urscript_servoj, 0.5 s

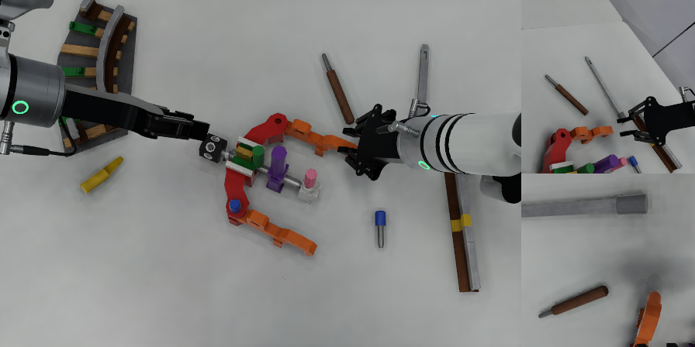R joints 73 78 -12 82 2 -8 76, 419 -103 87, 38 38 -84, -92 28 -29, 18. L joints -46 -67 -38 -69 33 -52 42, 375 88 232, 9 -79 -61, -58 -54 61, 28. Camera 110 14 790, 35 0 -93, 0 -100 0
servoj([1.2794, 1.3650, -0.2118, 1.4238, 0.0309, -0.1356, 1.3249]) # right
rq_move(182) # right
servoj([-0.8110, -1.1630, -0.6650, -1.2055, 0.5733, -0.9140, 0.7297]) # left
rq_move(142) # left

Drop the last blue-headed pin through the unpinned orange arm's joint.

servoj([0.6570, 1.3843, 0.1751, 1.5529, -0.6587, -0.3965, 1.1071]) # right
rq_move(183) # right
rq_move(139) # left
